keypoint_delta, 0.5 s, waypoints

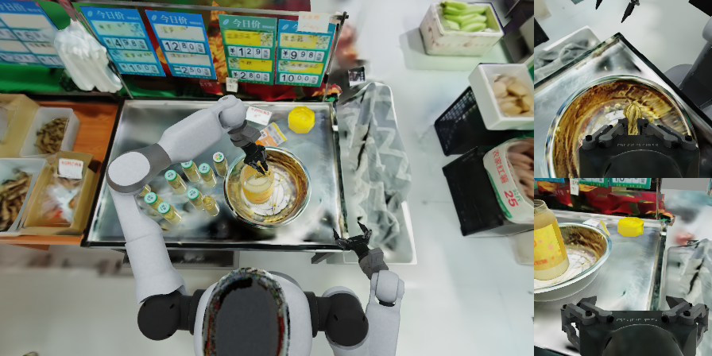R 316 1105 259, -21 55 81, 97 0 25, 102. L -3 993 435, 39 86 -31, -63 1 -78, 14. Camera 1297, 0 92 38, 100 0 0

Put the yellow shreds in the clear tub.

L485600511491511524473511502
